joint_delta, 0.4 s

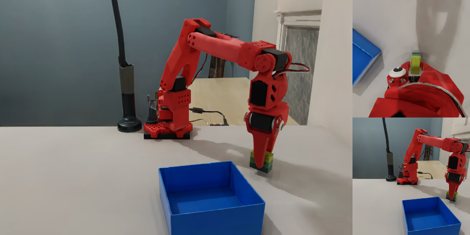R joints -45 28 -14 79 -79, 176 161 30, -2 -2 -100, -80 60 0, 15. Camera 597 45 240, -95 -4 -31, -4 100 -1

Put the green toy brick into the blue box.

R648451326614499485
